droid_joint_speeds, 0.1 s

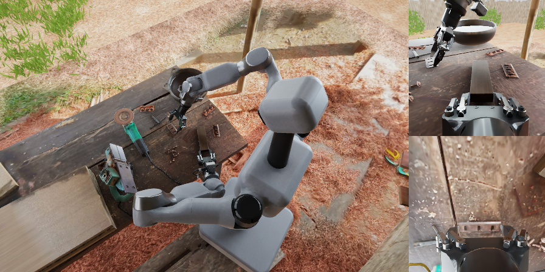R joints -135 -53 80 82 -102 22 33, 584 -77 16, 19 50 -85, -94 35 0, 83. L joints 151 57 -67 -133 -71 -24 -56, 355 -62 12, 63 -67 -40, -73 -68 0, 46. Camera 2 469 1228, 28 -43 -86, -83 -56 1

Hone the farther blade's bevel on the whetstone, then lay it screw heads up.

[0.05, 0.17, 0.01, 0.30, 0.10, 0.09, -0.28, 0.30, 0.00, 0.00, 0.00, 0.00, 0.00, 0.00, 0.00, 0.99]
